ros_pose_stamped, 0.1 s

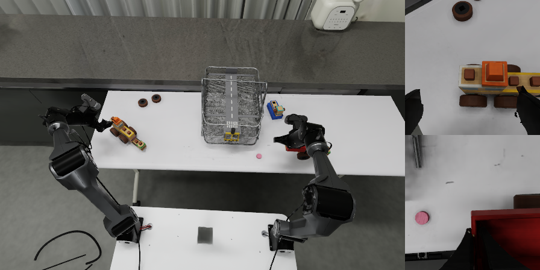R 337 -332 137, 32 -1 -95, -1 -100 1, 4. L 414 469 161, 55 -30 -78, -56 -82 -8, 85. Camera -130 -2 938, 52 3 -85, 5 -100 -1
right_pose: {position: {x: 0.3367, y: -0.3324, z: 0.1371}, orientation: {x: 0.986, y: -0.005, z: 0.165, w: 0.004}}
right_gripper: {position: 0.0039}
left_pose: {position: {x: 0.4143, y: 0.4690, z: 0.1615}, orientation: {x: 0.897, y: -0.290, z: 0.328, w: 0.059}}
left_gripper: {position: 0.0846}

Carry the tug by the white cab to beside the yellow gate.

right_pose: {position: {x: 0.3258, y: -0.3309, z: 0.1268}, orientation: {x: 0.991, y: 0.003, z: 0.132, w: 0.001}}
right_gripper: {position: 0.0000}
left_pose: {position: {x: 0.4130, y: 0.4649, z: 0.1634}, orientation: {x: 0.895, y: -0.292, z: 0.330, w: 0.068}}
left_gripper: {position: 0.0851}
